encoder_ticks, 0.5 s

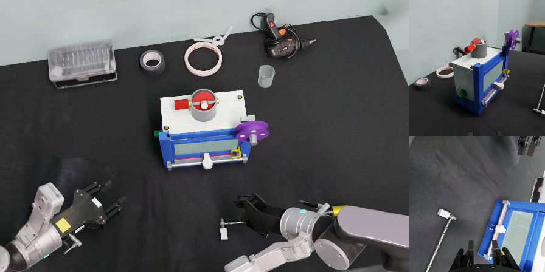R joints 46 59 -72 -132 -17 31 38, 348 -47 143, 45 53 -72, 68 32 66, 26. L joints -70 76 113 -100 -65 -24 -19, 438 204 115, 56 -77 -31, -81 -59 0, 35. Camera 88 58 1110, 41 -6 -91, -14 -99 0
2567,2716,1226,549,1857,2398,2479,26,1257,2911,3333,911,1305,1775,1831,35

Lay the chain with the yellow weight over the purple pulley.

2692,2603,1122,602,1720,2333,2688,26,1257,2911,3333,911,1305,1775,1831,36
